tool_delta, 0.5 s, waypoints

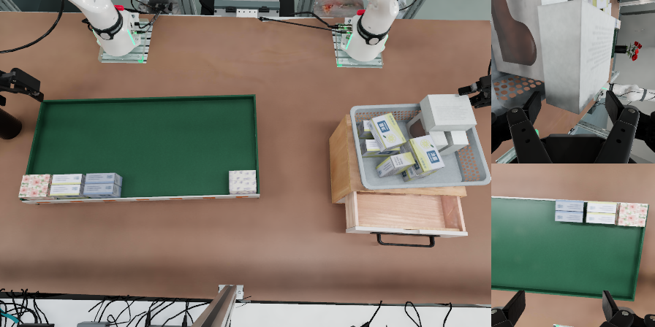R -523 602 357, 4 100 7, -100 5 -8, 88. L 609 738 442, -86 50 -1, -50 -86 0, 77. Camera 1071, 0 95 32, 100 0 0

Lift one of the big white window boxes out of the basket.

L498503522500500500501
